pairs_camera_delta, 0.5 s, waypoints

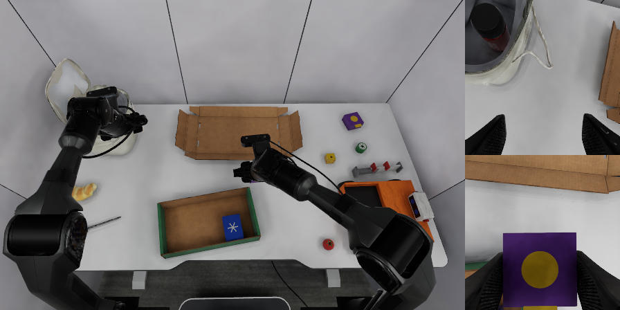R 72 45 800, -3 10 99, 100 -9 4, 52. L -296 -71 793, -2 9 100, 97 -25 4, 61. Camera 856, 0 -49 -87

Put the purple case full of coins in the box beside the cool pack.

R: position x=-76 y=+76 z=+7 rotation rx=+1.0 ry=-3.7 rz=-3.9 grip=-41 | L: position x=-94 y=-61 z=+51 rotation rx=+1.6 ry=-3.0 rz=+5.5 grip=+1
